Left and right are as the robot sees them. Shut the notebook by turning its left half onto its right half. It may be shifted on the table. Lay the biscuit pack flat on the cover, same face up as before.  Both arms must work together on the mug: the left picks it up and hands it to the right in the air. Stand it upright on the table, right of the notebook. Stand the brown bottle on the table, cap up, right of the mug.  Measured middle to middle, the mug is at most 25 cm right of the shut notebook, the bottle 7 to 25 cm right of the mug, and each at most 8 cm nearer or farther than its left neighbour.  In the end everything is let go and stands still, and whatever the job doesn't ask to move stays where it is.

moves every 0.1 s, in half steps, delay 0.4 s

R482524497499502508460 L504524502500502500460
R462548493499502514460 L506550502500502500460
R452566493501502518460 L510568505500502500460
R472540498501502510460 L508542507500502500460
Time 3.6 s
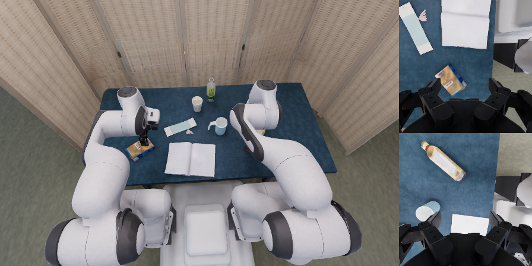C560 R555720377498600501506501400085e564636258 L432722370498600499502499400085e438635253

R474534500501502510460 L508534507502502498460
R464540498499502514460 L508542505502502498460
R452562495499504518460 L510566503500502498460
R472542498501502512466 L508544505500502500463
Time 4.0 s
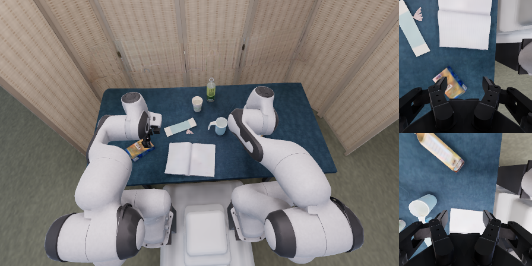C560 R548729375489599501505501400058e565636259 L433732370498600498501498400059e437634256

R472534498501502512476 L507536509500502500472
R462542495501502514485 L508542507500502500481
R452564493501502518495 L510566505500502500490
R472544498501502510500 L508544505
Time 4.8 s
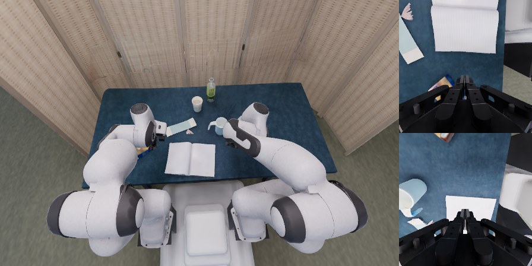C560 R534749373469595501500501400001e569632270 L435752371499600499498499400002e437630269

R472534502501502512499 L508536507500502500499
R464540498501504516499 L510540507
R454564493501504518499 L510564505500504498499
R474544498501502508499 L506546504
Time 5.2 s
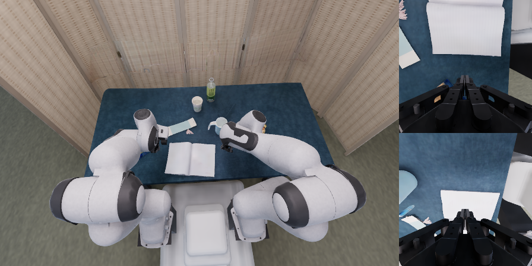C560 R527758371461592501498500400001e571630280 L436762372499600500497500400002e437628278

R472532504501502510499e464496558 L506536504
R464538500501502516499e452500565 L506542504
R460562493499502516499 L508560505
R474546500499502508499 L506546504500502500499
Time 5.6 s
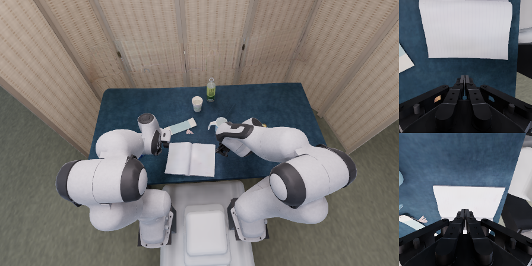C560 R520766370453588502496500400001e569628292 L438770372500600500495500400002e437628288

R485528507 L506528504
R496528502 L502522502
R496538498 L502532500
R494532504500500502499 L502528502
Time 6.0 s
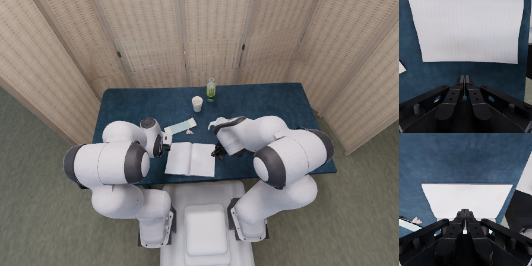C560 R513776369445583502495499400001e559629306 L439780373500600500495500400002e437629301

R494520506 L500518504
R498516500 L500512504
R500516500 L500514502
R498514502 L500514502
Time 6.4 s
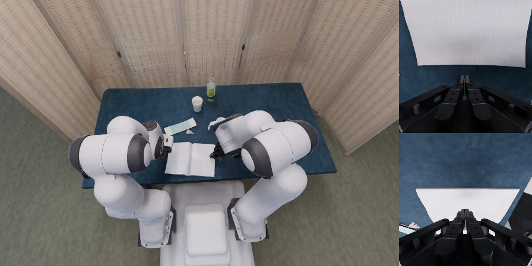C560 R513781369444583503494499400001e553630312 L439784373500600500494500400002e437630307

R498516502 L500514502
R496516502 L500514502
R496510500 L498510502
R498504500 L498504502
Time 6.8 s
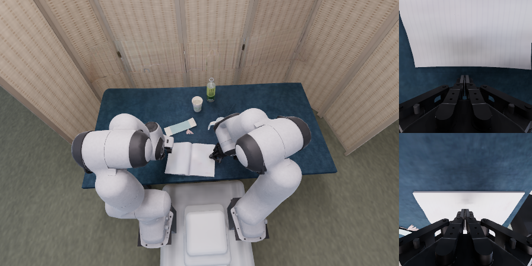C560 R512784369443582503494500400001e550631316 L439787373500600500494500400002e437631311

hold
hold
hold
hold
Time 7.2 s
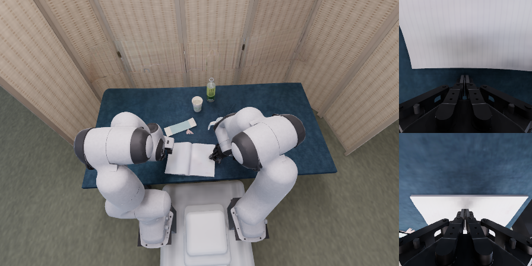C560 R512786369443582503494500400001e547632319 L439789373500600500494500400002e437632314

R498502500 L500502500
R496504500
R494506500 L500506500
R492508499500498500499 L500508498
R494508502 L500508500
R498508500 L500506500
R500508500
R500506500 L500504500
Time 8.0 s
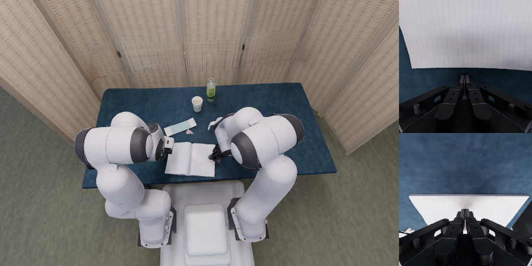C560 R511787369443582503494500400001e547633319 L439790373500600500494500400002e436632314

R500506500
R500508500
R500510500 L508502501
R500510500 L514502499
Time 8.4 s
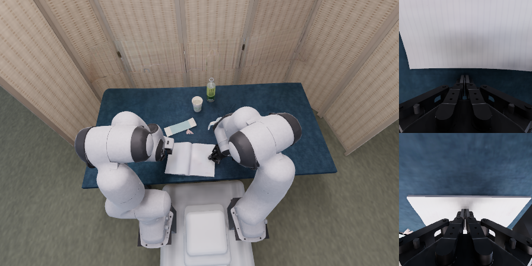C560 R511788369443582503495500400001e545633320 L439790373500600500494500400002e436632315

R500508500 L518502499
R500508500 L516502499
R500508500 L510492501
R500508500 L510484501
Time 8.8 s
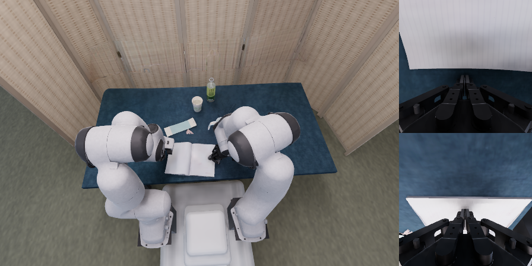C560 R511789369443582503495500400001e545634321 L439790373500600500494500400002e436632316

R500506500 L512466499
R500506500 L514454499
R498506500 L520444497
R498506500 L524442496
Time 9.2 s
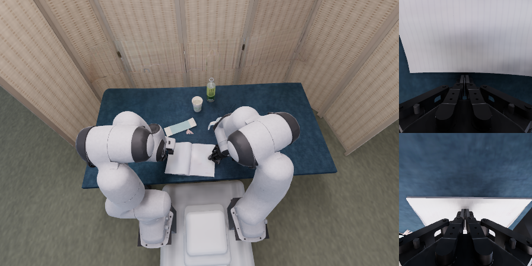C560 R511789369443582503495500400001e545634321 L441790373500600500494500400002e437632314

R498506500 L534438496
R498506500 L540436495
R498506500 L532460496
R498506500 L536466496499498490499
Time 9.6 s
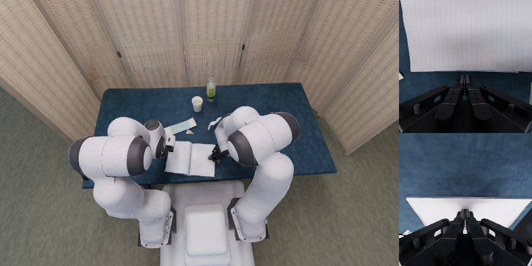C560 R511789370443582503494500400001e545634321 L442780373499600500494500400002e437629303

R498506500 L542462495497498482499
R498506500 L561450494500502476499
R498506500 L569450495499502478499
R498506500 L563470494497500478499
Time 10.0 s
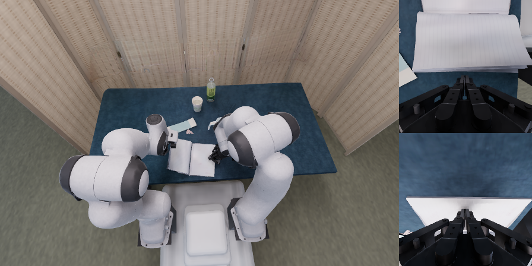C560 R511789370443582503494500400001e545634321 L447769373500600500495500400002e437628287

R498506500 L559478494497500480499
R498498500 L561482494499500482499
R498488500 L559488494499502484499
R498472498 L553494493499502486499
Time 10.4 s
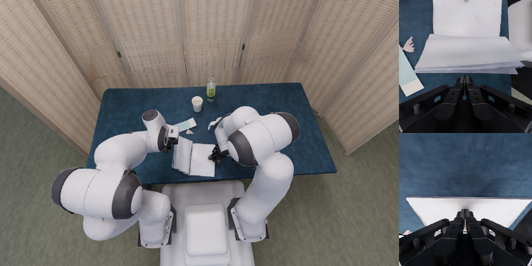C560 R511789370443582503494500400001e545634321 L456760372514599500495501400002e435628279

R500460498 L545498493497500486499
R490452495 L543502493499500488499
R478452499 L541506493499502488499
R470450498 L536508494498502494499
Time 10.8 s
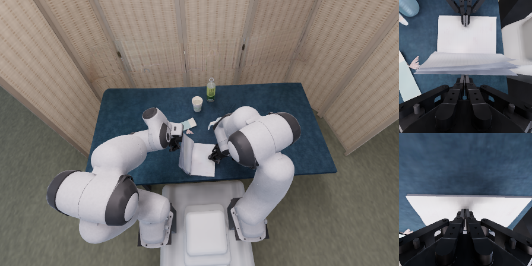C560 R510787370443582503495500400001e546633320 L467755372526597499495501400002e432628277

R470450498 L532510494
R476454498 L532512496
R478458499 L532512494
R482468497 L530514496
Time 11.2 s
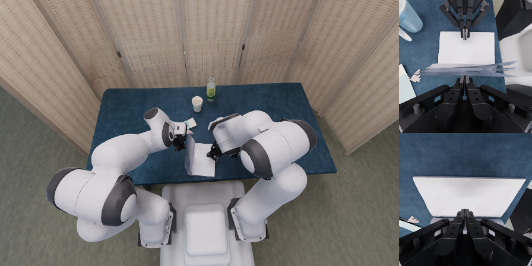C560 R506776370443582503495500400001e555629309 L476753371534594499495501400002e432628278

R484472497 L528516496
R494486498 L516502495
L502488496
R504504498 L476470498
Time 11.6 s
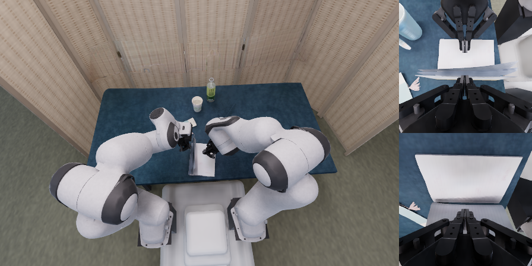C560 R501767370442582503495500400001e560628302 L483753371534594498494500400002e433628280

L464456500
R510506501 L450452501
R520510499 L446456498
R522512499 L450462499
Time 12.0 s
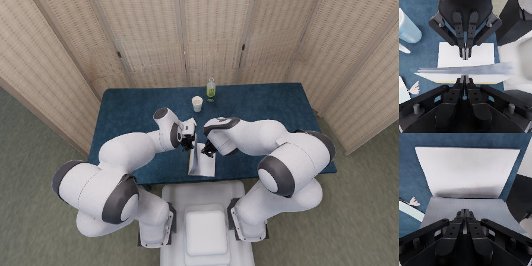C560 R500765370443582503495500400001e562628300 L484752371534594498494500400002e432628278

R530520498 L450462501
R536528498 L446462500
R542532497 L446462500e506510466
R542536499 L450464499e508508470
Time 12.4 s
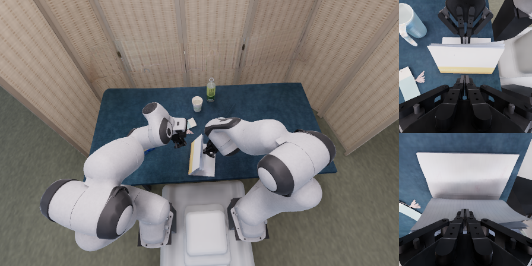C560 R503767370443582503494500400001e562628300 L474743371534594499495500400002e430630270

R544544497 L456468501
R530534498 L476480500
R522530501 L494492500
R520530503 L506502496
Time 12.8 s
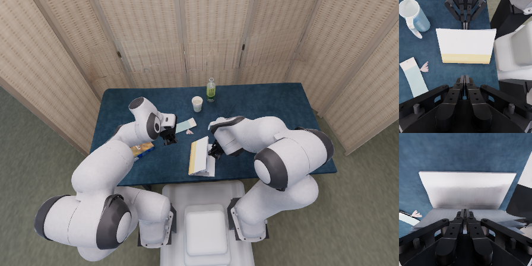C560 R511772369443582503495500400001e561628304 L463736372534594499495500400002e429632263

R528544498 L504502498
R524540502
R520520503
R526512500
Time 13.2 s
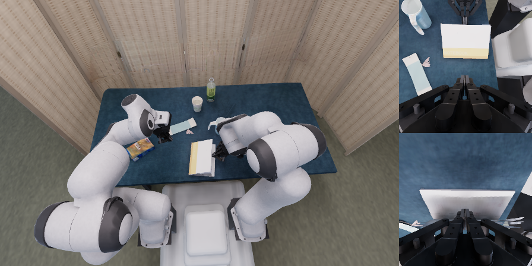C560 R518780369443582503495500400001e556630311 L458732372534594498494500400002e430632260

R530492498
R526476498
R512450499
R504442498
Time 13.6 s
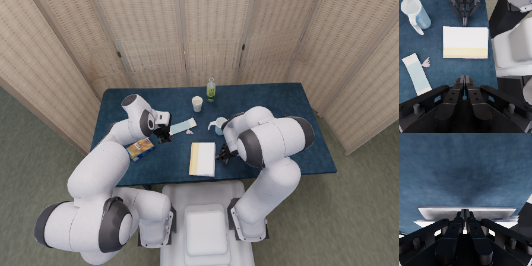C560 R523786369444582503495500400001e553631317 L458732372534594498495500400002e430632260

R500448496
R494464496
R490474497
R486478499
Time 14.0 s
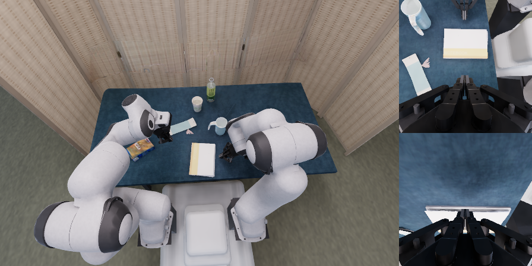C560 R527778369443582503495500400001e560629310 L458732372534594498494500400002e430632260

R490480497
R494484498
R494486498e499500478
R494488500e495500482
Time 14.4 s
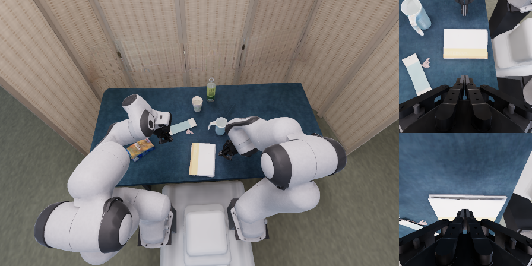C560 R525772369443582503495500400001e567628300 L458732372534594498494500400002e430632260

R492486497
R494486500
R496492498
hold
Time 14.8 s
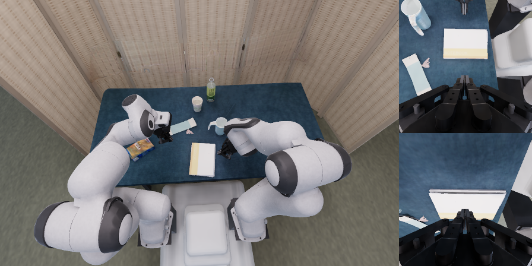C560 R524769369443582503495500400001e568628296 L458732372534594498494500400002e430632260

hold
hold
hold
R471498508500496500540 L478512501500494500540
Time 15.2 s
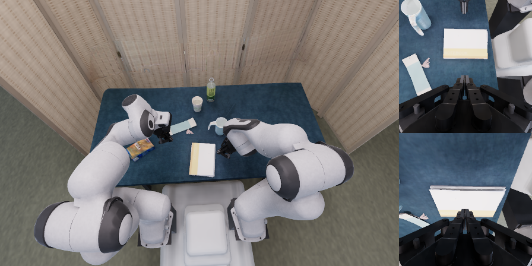C560 R523767369443582503495500400001e569628294 L458732372534594498494500400002e430632260

R445496518500490498540 L458526499500488500540
R424496527502488496540 L442534498500484500540
R455500519500494496531 L464520498500492500531
R461498515502494496522 L468516500500492500523
R453496517502490496513 L460522501500488500514
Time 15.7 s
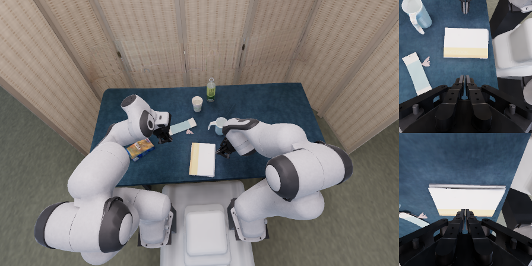C560 R518767370443582501499500400013e567628295 L455735372534594500499500400013e430633260

R426494525502488496500 L442534500500486500506
R455502519500494496500 L464524500500494502500
R463502520500494496500 L468518500500492502500
R453498519502490496500 L460520501500488502500
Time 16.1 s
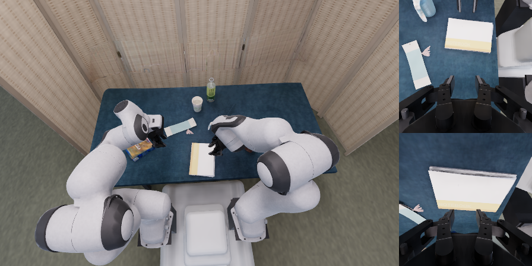C560 R509766373445583499504501400042e562628301 L448738372534594502506500400041e431632260

R426498527502486496500 L442532498500486500500
R453504517500494496500 L464524500498492500500
R465506520500494496500 L468520502498492500500
R454502521502488496500 L460522501500490500500
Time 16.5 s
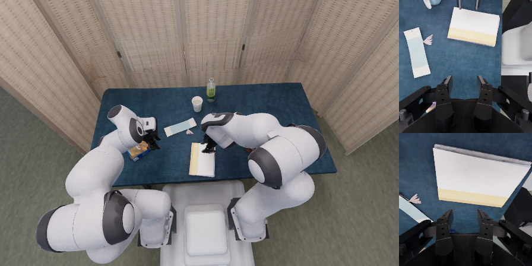C560 R497766378448585495512502401044e555629306 L438744371534594506516501401044e431632262

R426502529502486496500 L442532500500486500500
R453506519500492496500 L464522498500492500500
R463508520500492496500 L470520500500492502500
R456504523502488496500 L460522501500488500500
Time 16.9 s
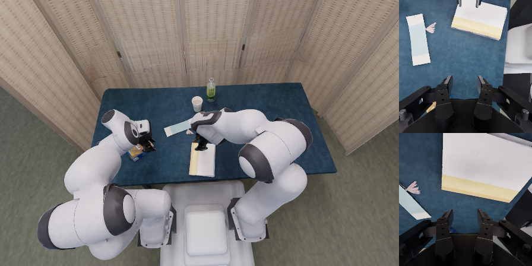C560 R488766381450586493518502402044e550630311 L432748371534594508522500402044e431631265

R430508531500484494500 L442534498500486500500
R453510519500492496500 L464522500498494500500
R461508519500492496500 L470518504500492500500
R454506523502488496500 L462520503500488500500
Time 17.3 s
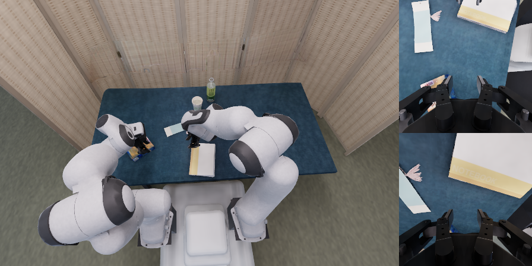C560 R477767385453588490526503404044e543633316 L423752371533594511530501404044e431630268

R430512531502484494500 L442534498500486500500
R454512521500492496500 L464522498498492500500
R463508520500492496500 L468518504500492500500
R456504523502486496500 L460522503500488500500
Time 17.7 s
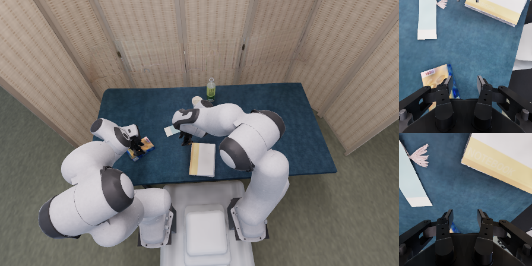C560 R465769390457589486536503407044e536637322 L414758371531594514538501408044e430629274

R428510533502484494500 L442534498500486500500
R453514521500492496500 L464522500498494500500
R461508519500492496500 L468516504500492500500
R456502523502486496500 L462522503500488500500
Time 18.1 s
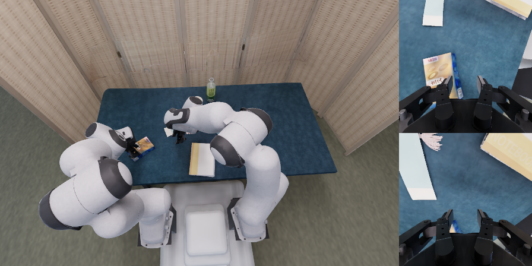C560 R457771394461591484542502409044e530641327 L407762370530594516544501410044e428628280

R430508531502484494500 L444534498500486500500
R453514521500492496500e476534526 L466524502498494500500
R460510521500492496500e480532525 L468518506500492500500
R456504525502486496500 L460522503500488500500
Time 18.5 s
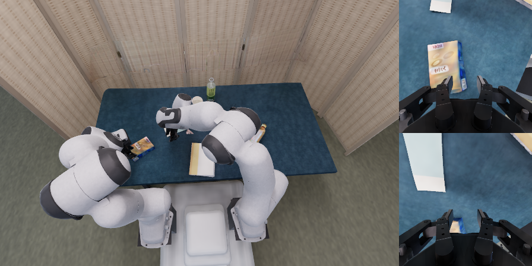C560 R446773398465592482550502413044e523647331 L398767370529594518551500414044e426628287

R436506530502484494500 L446532496500488500500
R451512519500492496500 L464522502500494500500
R472516506500496498500 L484518505500496500500
R480514497 L490522501
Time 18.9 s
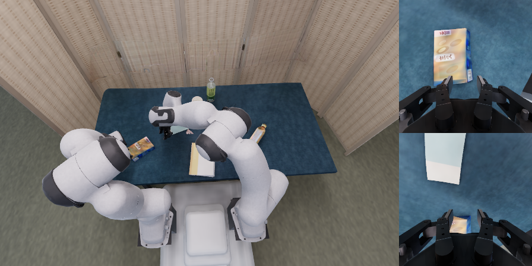C560 R435775404470593479559501419044e517655337 L389772370527594521559501419044e424629296

R475518490 L488528499500498500500
R476518494502498498500 L488524503
R484512499 L492516505
R486508499 L494512502498498500500
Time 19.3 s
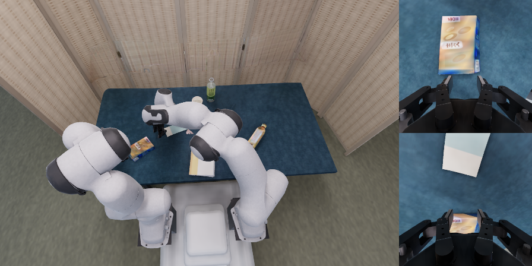C560 R427778405472594478562500422044e512662340 L384777369527594521562500422044e423630304

R486508497 L494512502
R486508497 L494512504
R486508499500498500500 L494514504
R488508499 L494512502
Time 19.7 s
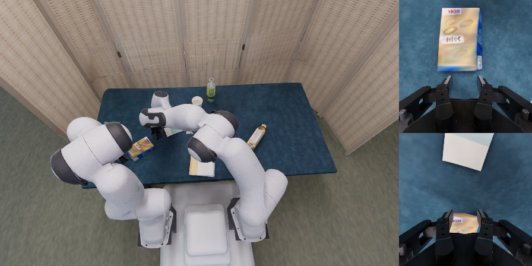C560 R424781404473594478563500422044e509665340 L382781369526594522563500423044e423632310

R492504499 L496506502
hold
hold
hold
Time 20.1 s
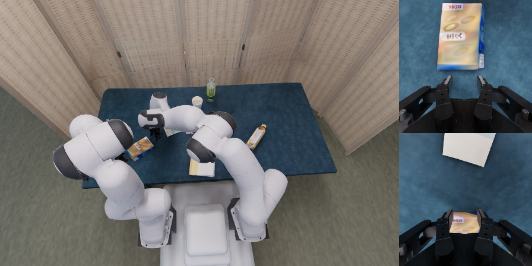C560 R422783403474594478564500423044e508666340 L382783370526594521564500423044e422633313

hold
hold
hold
hold
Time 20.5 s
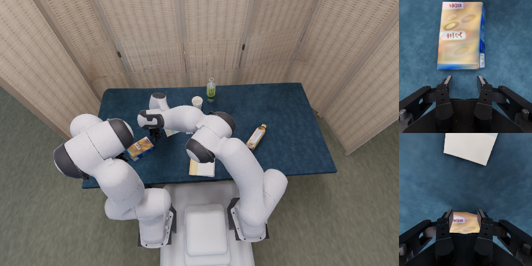C560 R421783403474594478564500423044e508667340 L381783370526594521564500423044e422633314

hold
R498510498 L498508500
R496518498 L498518500
R494528496 L500526502
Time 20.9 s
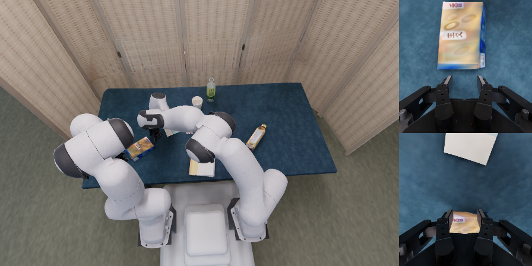C560 R421783403474594478564500423044e508667340 L381783370526594521564500423044e422634315

R490528497 L502526504
R492516497 L502514506
R490510497 L504510504
R490510495 L506508506
R490510495 L504508504
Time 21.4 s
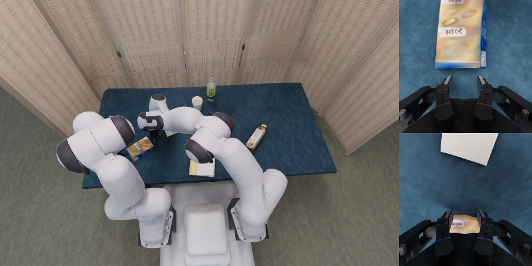C560 R420787402474594478564499423044e507669341 L381787370527594521563499423044e422635319

R490508497 L504506504
R490500497 L506500506
R488500495 L508500507
R488502493 L508500507
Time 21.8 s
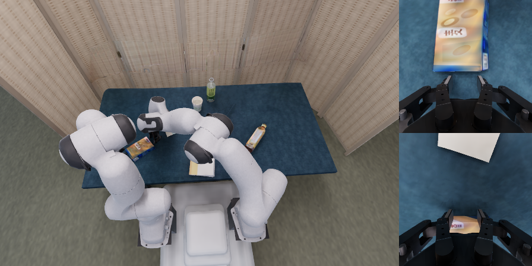C560 R419789401474594478564499423044e506670341 L382789371527594521564500423044e422636321

R490502493 L508500507
R490502493 L510500507
R490502495 L508500507
R492502495 L508500505
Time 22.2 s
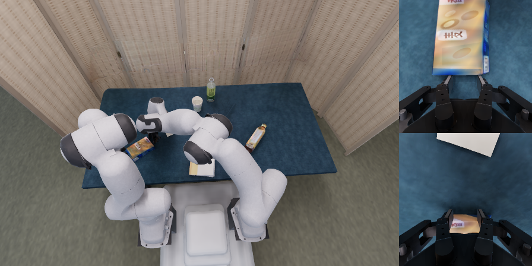C560 R418789400474594478564500423044e505671340 L383790372527594521563500423044e422637322

R492502495 L508500505
R492502495 L508500505
R492502495 L508500505
R492502495 L508498505
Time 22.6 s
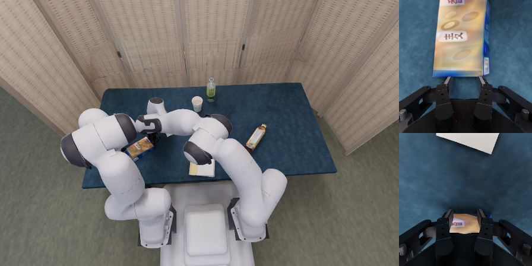C560 R417789400474594478564500423044e505671340 L384790373526594521564500423044e422637322

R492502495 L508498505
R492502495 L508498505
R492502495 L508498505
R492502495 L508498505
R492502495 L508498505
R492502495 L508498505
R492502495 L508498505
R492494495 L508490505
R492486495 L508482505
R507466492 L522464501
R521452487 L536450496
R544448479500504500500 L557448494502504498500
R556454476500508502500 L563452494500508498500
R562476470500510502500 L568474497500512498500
